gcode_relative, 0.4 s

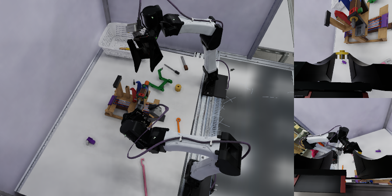R 303 71 450, 3 100 -8, 92 -6 -38, 63. L 342 179 229, 45 -82 -35, -69 -7 -72, 39. Camera 126 621 1074, 16 -55 -82, -96 -28 -1

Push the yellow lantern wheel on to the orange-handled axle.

T1 G91 G1 X0.0 Y0.0 Z0.0 A0.0 B0.0 C0.0 S63.8
T2 G91 G1 X-4.8 Y-33.1 Z-11.9 A0.6 B1.5 C-1.9 S0.0
